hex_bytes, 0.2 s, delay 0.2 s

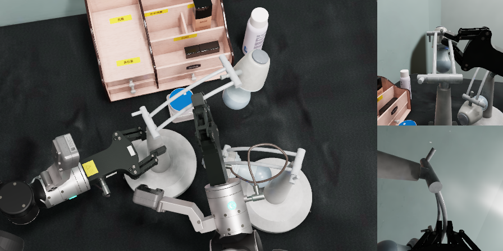R 15 706 306, -25 -38 89, -18 -89 -43, 8. L -60 846 280, 88 13 46, 46 0 -89, 30. Camera 1003, 0 94 35, 100 0 0

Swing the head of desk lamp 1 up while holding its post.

83E87681C76C8D0660F1A800800800800800800C05
